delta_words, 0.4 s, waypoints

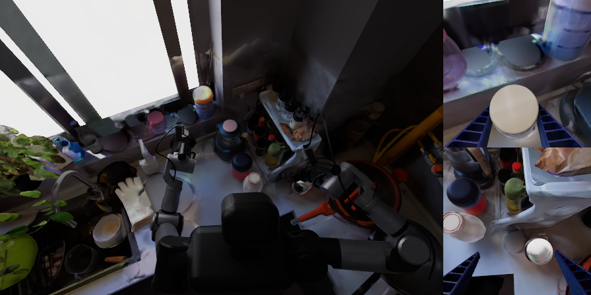R 326 1041 455, -19 81 56, 94 -1 35, 103. L -221 1140 697, -7 50 86, 100 0 7, 54. Camera 1352, -2 88 48, 100 2 0

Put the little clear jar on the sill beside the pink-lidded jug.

L left 29 up 21 away 73 ccw 8 close 23
